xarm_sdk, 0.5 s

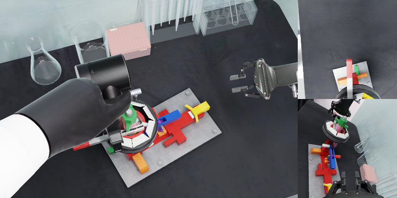R 483 -203 247, 19 93 -32, 85 1 53, 19. L 441 86 211, 0 3 -100, 100 8 0, 11. Camera 93 86 1089, 42 -10 -90, -23 -97 0
right.set_servo_cartesian([482.9, -202.7, 246.6, 121.3, -51.8, 142.8])
right.set_gripper_position(237)
left.set_servo_cartesian([441.0, 85.6, 210.6, -179.9, -1.7, 94.8])
left.set_gripper_position(130)

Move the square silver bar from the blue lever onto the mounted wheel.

right.set_gripper_position(227)
left.set_servo_cartesian([446.7, 89.1, 211.4, -179.7, -1.8, 89.1])
left.set_gripper_position(0)
